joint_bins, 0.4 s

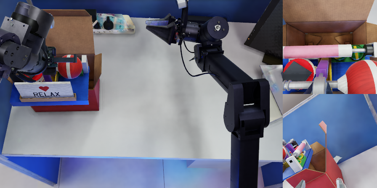R joints 9 140 104 63 -77 57, 522 -61 245, 6 99 12, 86 1 -51, 36. L joints -24 99 121 -88 -14 -22, 348 202 307, 46 4 -89, 4 -100 -2, 12. Camera 6 4 868, 43 -5 -90, -1 -100 5

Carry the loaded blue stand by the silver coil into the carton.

128 128 128 128 128 128 106 137 154 159 122 134 136 0
